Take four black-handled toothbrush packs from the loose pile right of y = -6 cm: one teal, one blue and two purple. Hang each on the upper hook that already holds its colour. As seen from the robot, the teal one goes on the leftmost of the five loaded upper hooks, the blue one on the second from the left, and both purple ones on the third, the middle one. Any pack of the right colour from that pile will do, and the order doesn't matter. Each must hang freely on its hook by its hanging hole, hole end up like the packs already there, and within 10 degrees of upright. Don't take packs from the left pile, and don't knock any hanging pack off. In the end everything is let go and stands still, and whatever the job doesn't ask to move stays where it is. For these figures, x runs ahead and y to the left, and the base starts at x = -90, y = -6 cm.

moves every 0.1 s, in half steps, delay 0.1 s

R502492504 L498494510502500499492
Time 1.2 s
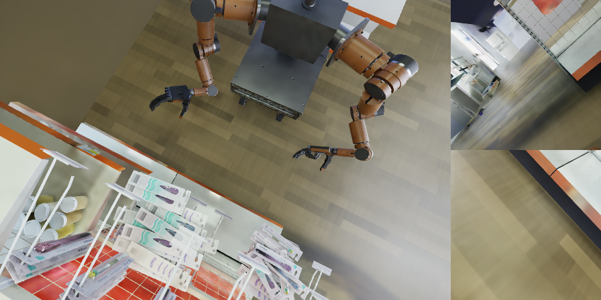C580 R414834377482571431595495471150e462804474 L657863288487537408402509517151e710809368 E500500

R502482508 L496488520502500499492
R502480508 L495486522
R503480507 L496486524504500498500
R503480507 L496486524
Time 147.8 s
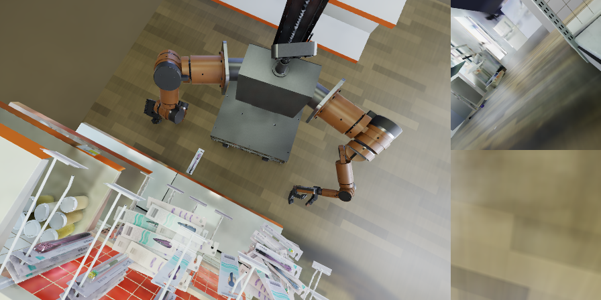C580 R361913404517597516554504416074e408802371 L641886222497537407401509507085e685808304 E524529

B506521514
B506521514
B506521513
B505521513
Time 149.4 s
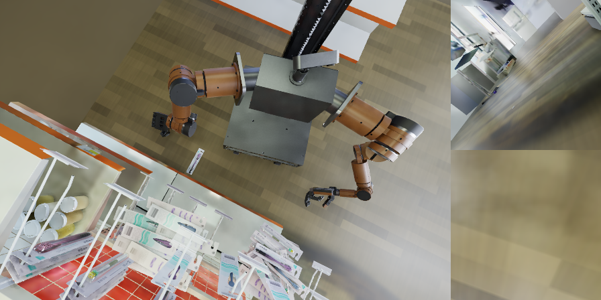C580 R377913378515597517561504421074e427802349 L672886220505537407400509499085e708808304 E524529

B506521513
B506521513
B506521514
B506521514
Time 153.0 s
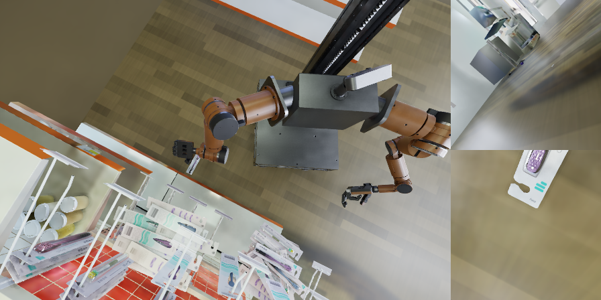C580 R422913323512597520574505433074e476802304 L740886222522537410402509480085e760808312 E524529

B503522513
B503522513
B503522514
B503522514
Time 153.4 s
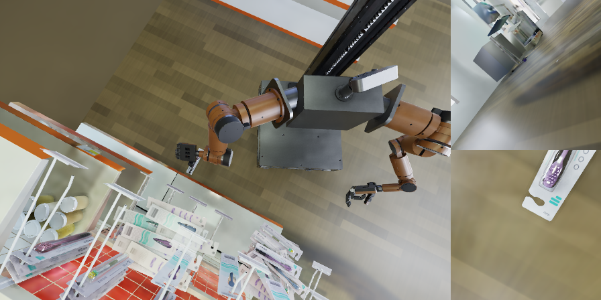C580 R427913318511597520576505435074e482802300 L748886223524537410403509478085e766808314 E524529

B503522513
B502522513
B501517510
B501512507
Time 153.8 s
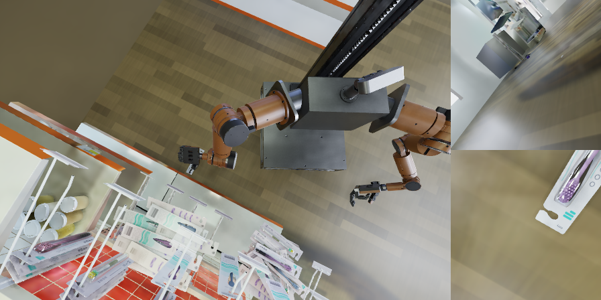C580 R433913312511597520577505436074e487802296 L755886224525537411403509476085e771808315 E524529

B500507505
hold
hold
hold
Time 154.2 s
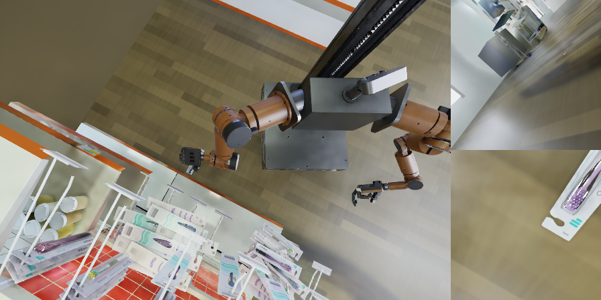C580 R435913310511597520578505437074e490802294 L758886225526537411404509475085e774808316 E524529

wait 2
R504508495500498500493
R506518492500498500493
R503512497
R504510495497500501494
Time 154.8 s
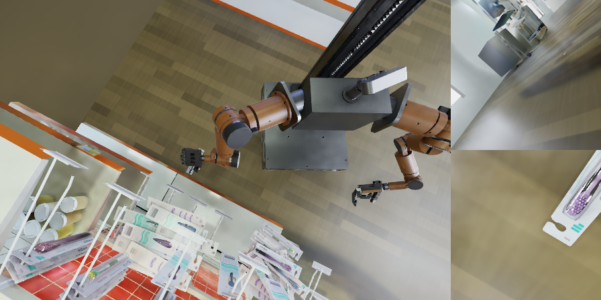C580 R436915309511597520578504438067e492804298 L758886225526537411404509475085e774808316 E524529

R507514494498500499494
R506514496
R504512495500498500493e516516539
R506512496499498502493e520514545
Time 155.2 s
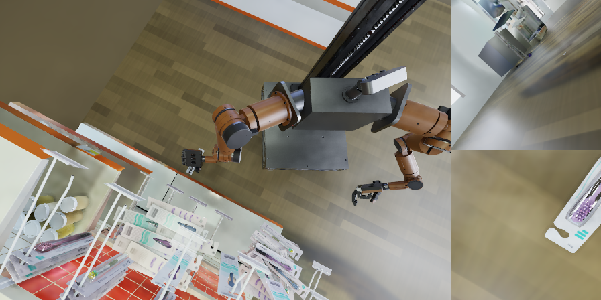C580 R437918307511597520578504438057e495806304 L758886225526537411404509475085e774808316 E524529

R506512496e507516518
R503514497
R504512495500500500493
R503510497500498500493
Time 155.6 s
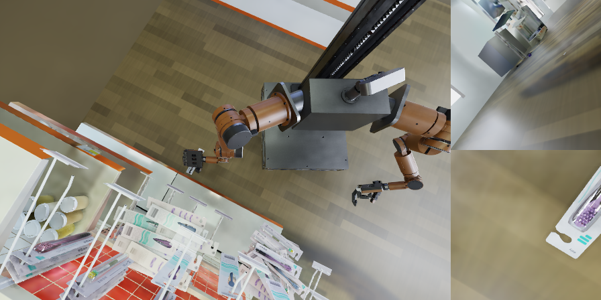C580 R438920307510598520579504438049e498809309 L758886225526537411404509475085e774810317 E524529

R502510496
R502508496 L500496500
R503508497
R503508499 L500496500
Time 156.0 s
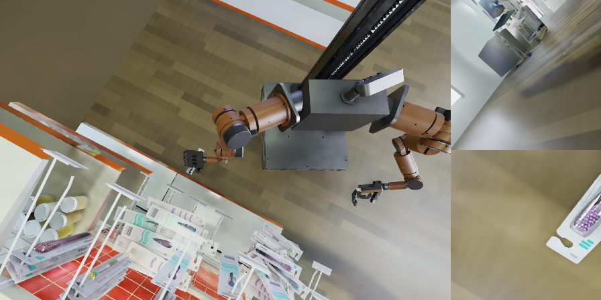C580 R438922306510598520579504439045e498810309 L758886225526537411404509475085e774812317 E524529

R501508498
R501506498500500500493
R503506499500500500493
R501504498e511504494
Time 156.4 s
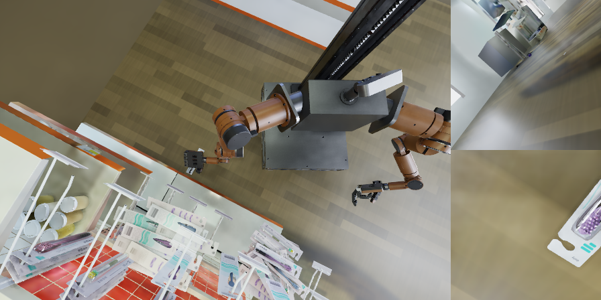C580 R439923306510598520579504439037e499812309 L758886225526537411404509475085e774813318 E524529

R501506498
R502506494
R503506499
R503506499
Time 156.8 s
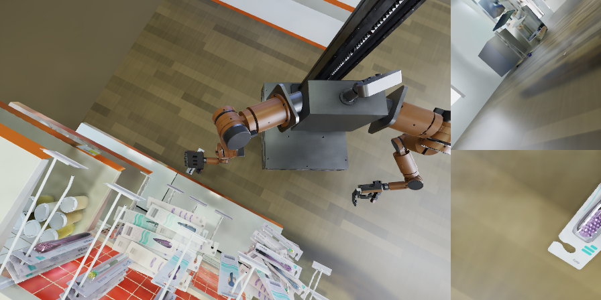C580 R439924305510598520579504439037e500812308 L758885225526537411404509475085e775813318 E524529

R501504498
R501506498
R501508498
R501506498
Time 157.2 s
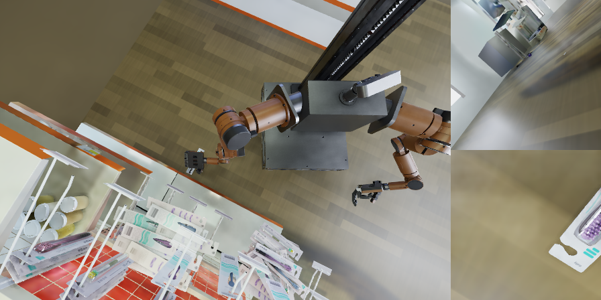C580 R439925305510598520579504439037e501813308 L758885225526537411404509475085e775814318 E524529

R503504499
hold
hold
hold
hold
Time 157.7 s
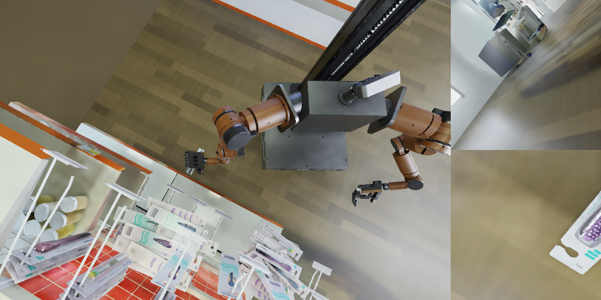C580 R439925305510598520579504439037e501814308 L758885225526537411404509475085e775815318 E524529

hold
R500508500
R498514499
R498512499
R500510500
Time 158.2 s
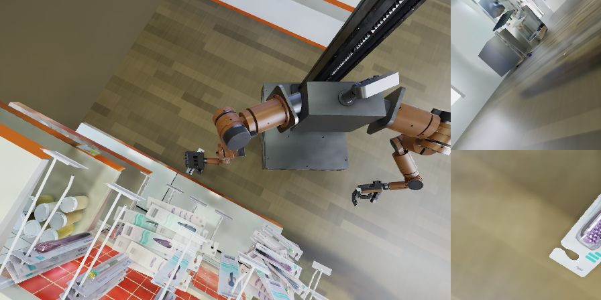C580 R439927304510598520579504439037e501815308 L758885225526537411404509475085e775816319 E524529

R499510502
R499512502
R500508500
R500510500
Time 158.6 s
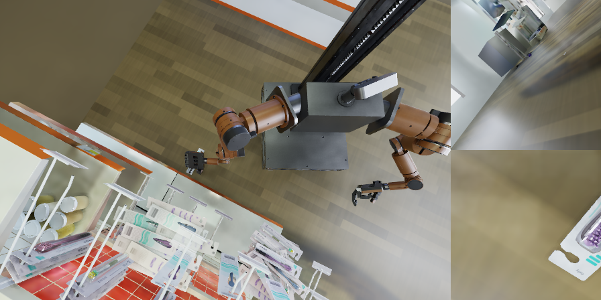C580 R439928305510598520579504439037e501817308 L758886225526537411404509475085e775818319 E524529

R500508500
R500508500
R500506500
R500506500
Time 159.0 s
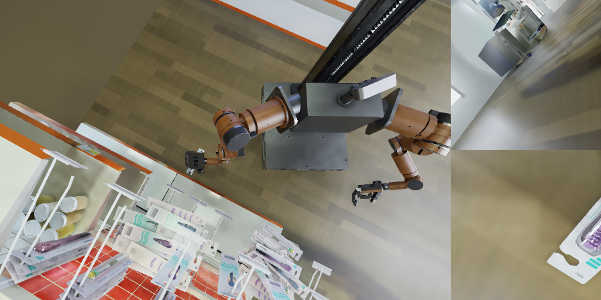C580 R439930305510598520579504439037e501818308 L758886225526537411404509475085e775819319 E524529

R500506500
R499508502
R500508500
R500506500
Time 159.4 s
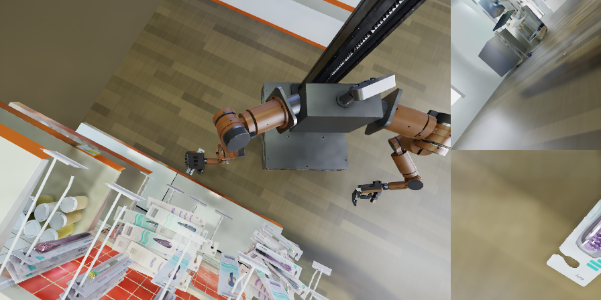C580 R439931305510598520579504439037e501819308 L758886225526537411404509475085e775820319 E524529

R500506500
R500504500
R500506500502498501493
R500508500502498501493
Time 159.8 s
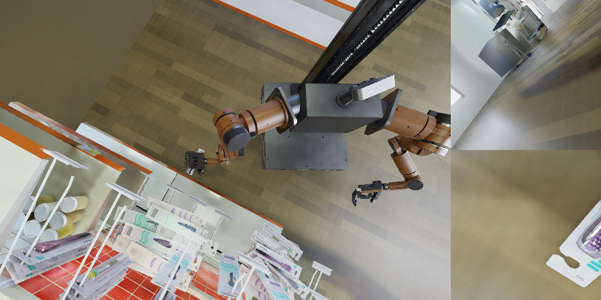C580 R439931305510597520579504439034e501820308 L758885225526537411404509475085e775821319 E524529

R500508500500500500494
R500506500
R500506500500500500493
R500506500500500500495
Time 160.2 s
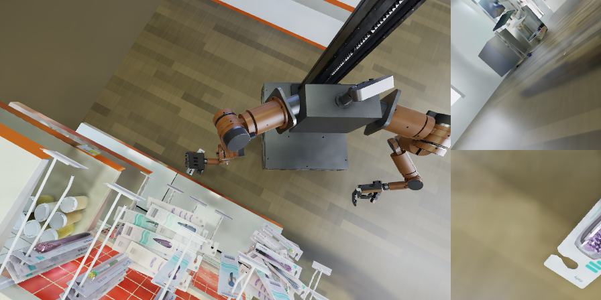C580 R439932305510597520580504440022e501821308 L758886225526537411404509475085e775822320 E524529

R500504500500500500493
R502502501
R504494502
R504494502
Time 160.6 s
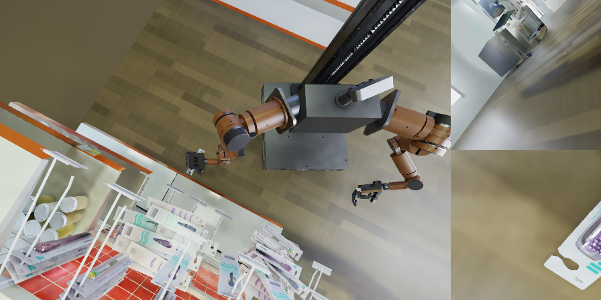C580 R439933305510597520580505440012e501821308 L758886225526537411404509475085e776822320 E524529

R502496501 L499496502
hold
hold
hold
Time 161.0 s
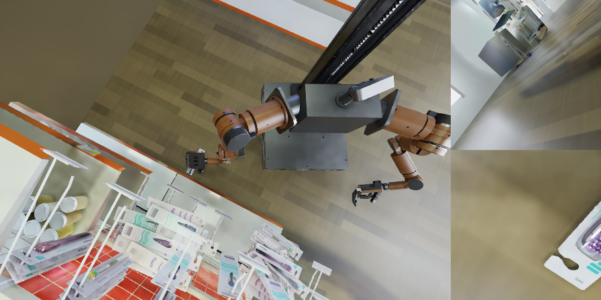C580 R440932305510597520580504440013e501820308 L758885226526537411404509475085e775821320 E524529

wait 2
R499490502
R501480503
R502474505
R503472508
R504482506
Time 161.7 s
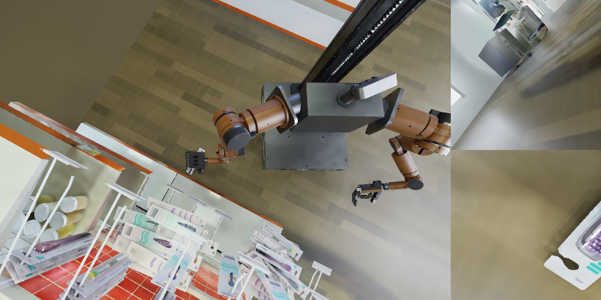C580 R440929306510597520580504440013e502817308 L758885226526537411404509475085e775818319 E524529

R503482508 L500504500
R504478511 L500508500
R503478508 L500506500
R503478508 L500508500
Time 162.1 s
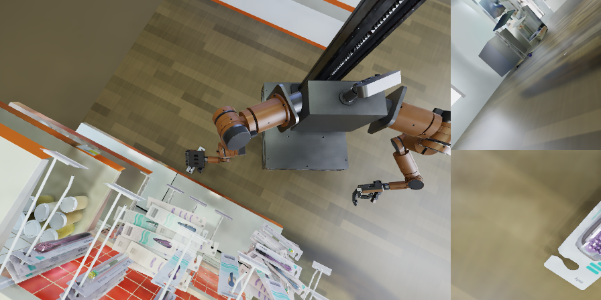C580 R441925307510597520580504440013e502813309 L758884226526537411404509475085e775813318 E524529

R504474511 L500508500
R505478509 L500506500
R505478509 L500508500
R505476509 L499510502
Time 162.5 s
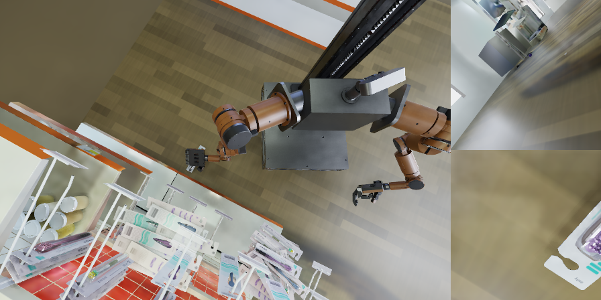C580 R442920309510597520580504440013e502808310 L758884225526537411404509475085e774809317 E524529

R503478508 L499508502
R503490503 L500510500
L500510500
L499510502
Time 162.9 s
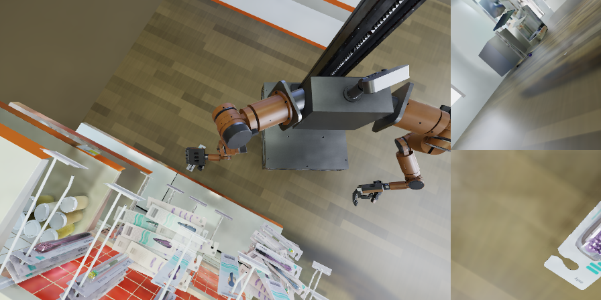C580 R442917310510597520580504440013e503805311 L758884225526537411404509475085e774806316 E524529

L500508500
L500506500
hold
hold
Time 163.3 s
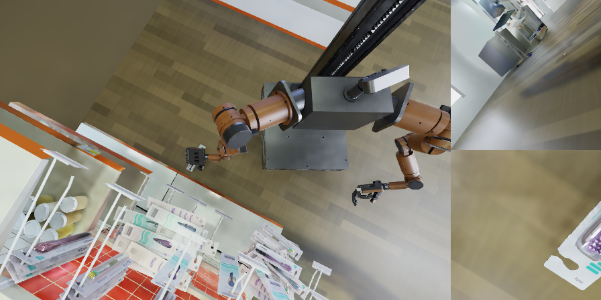C580 R442917310510597520580504440013e503805311 L758885226526537411404509475085e774806316 E523529

hold
hold
E236500
E236500
E280500
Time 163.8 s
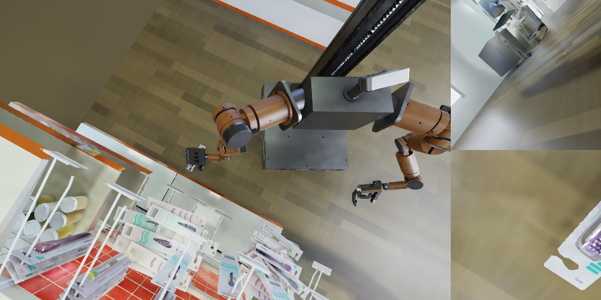C580 R442917310510597520580504440013e503805311 L758886226526537411404509475085e774806316 E510529

E351500
E422500
E479500
hold
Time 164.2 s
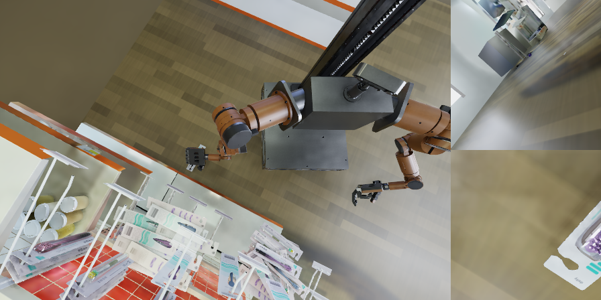C580 R442917310510597520580504440013e503805311 L758886226526537411404509475085e774806316 E472529

hold
B494503495
B489504490
B485504486
B481504484
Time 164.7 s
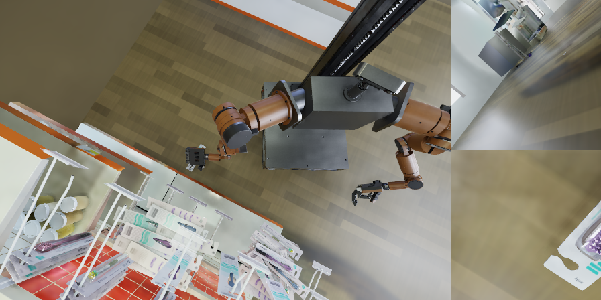C580 R443917312510597520580504440013e503805312 L758886226526537411403509475085e774806316 E471529

B479503481
B479502480
B478502479
B478502478
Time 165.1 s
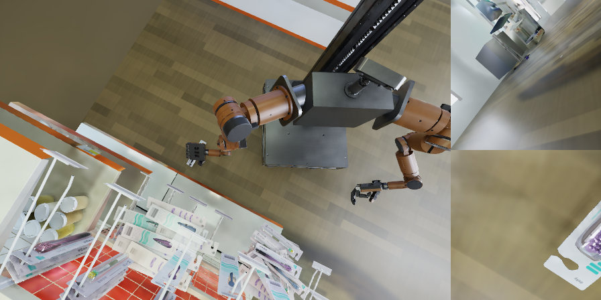C580 R443917321511597520578504437013e503805320 L756886227524537410403509478085e774806316 E471529

B478501478
B478501478
B478501478
B478501478
